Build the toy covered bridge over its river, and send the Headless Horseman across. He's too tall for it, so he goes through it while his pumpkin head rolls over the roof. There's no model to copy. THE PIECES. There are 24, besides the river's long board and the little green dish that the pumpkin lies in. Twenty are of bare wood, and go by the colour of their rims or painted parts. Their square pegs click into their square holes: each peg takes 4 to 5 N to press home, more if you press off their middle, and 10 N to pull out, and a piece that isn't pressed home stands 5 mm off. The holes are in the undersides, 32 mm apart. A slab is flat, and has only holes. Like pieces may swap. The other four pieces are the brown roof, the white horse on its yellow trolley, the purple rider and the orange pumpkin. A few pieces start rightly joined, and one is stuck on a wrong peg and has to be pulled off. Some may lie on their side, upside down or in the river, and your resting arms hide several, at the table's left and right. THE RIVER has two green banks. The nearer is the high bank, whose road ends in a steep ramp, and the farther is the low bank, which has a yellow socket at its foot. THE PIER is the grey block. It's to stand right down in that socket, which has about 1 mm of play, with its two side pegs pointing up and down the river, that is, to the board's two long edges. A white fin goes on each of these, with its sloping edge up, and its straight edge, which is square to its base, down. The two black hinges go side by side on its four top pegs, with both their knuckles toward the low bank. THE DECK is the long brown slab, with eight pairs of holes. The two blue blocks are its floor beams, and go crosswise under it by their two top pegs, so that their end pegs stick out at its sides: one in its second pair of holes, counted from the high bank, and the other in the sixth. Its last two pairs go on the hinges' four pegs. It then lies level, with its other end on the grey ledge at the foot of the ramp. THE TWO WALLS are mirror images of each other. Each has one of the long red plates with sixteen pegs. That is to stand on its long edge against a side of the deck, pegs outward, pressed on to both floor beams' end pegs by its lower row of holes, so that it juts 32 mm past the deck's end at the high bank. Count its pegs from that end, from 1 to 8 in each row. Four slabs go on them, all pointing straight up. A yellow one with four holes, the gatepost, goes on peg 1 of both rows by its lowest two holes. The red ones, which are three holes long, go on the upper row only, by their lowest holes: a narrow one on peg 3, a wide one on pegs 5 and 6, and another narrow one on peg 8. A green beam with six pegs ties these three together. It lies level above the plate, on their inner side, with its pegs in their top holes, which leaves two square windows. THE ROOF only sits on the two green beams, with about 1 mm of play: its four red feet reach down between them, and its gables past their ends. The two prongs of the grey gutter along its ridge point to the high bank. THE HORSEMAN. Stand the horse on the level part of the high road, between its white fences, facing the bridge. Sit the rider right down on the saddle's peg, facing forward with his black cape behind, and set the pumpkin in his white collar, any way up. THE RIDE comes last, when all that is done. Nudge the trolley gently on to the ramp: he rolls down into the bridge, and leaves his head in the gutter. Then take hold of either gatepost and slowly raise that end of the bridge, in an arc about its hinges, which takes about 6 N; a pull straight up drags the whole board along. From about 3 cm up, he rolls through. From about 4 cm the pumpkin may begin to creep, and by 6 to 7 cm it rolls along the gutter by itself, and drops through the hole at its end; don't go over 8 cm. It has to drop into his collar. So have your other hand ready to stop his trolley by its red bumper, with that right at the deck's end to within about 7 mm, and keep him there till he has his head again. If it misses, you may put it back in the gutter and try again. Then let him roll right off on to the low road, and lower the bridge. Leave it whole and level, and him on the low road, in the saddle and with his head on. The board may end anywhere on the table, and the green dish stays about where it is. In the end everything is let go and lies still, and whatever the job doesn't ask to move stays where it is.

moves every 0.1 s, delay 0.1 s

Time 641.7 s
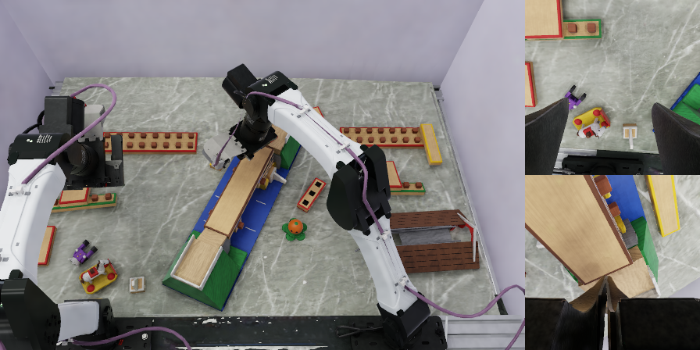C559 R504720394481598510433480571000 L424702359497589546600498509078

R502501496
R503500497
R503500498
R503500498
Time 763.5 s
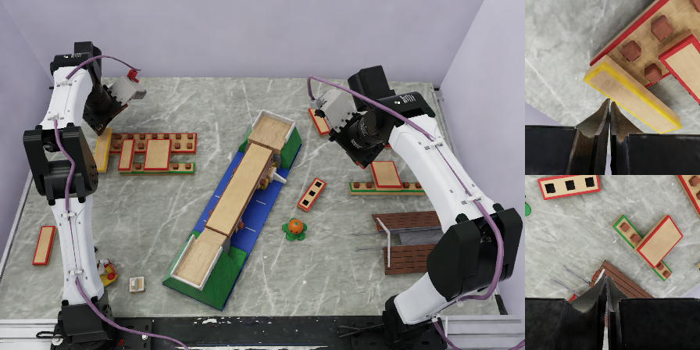C559 R558700375485592535565483574000 L405733416500598519570513430000

L506496501
L504497501
L501498501
hold
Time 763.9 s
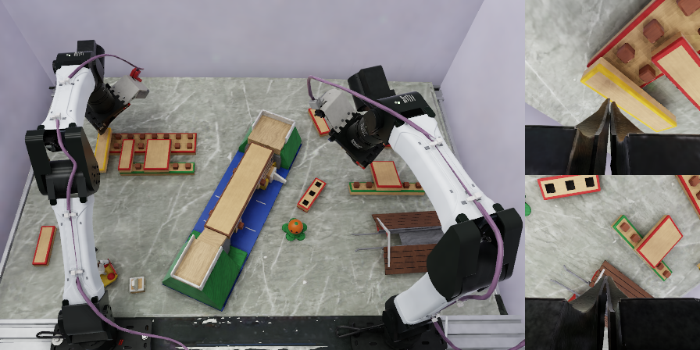C559 R558700375485592535565483574000 L406732416501598519569513429000

hold
hold
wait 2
L499496500499505501500
L499491500499510502500
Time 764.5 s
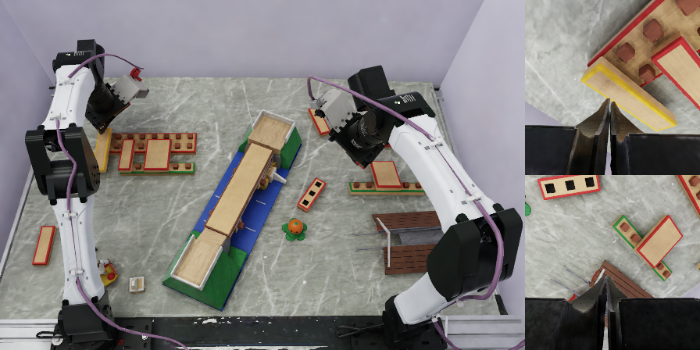C559 R558700375485592535565483574000 L406732417501598519568513428000

L499490503500517504500
L499493504500523505500
L500496504500526506500
L501496505500528506500
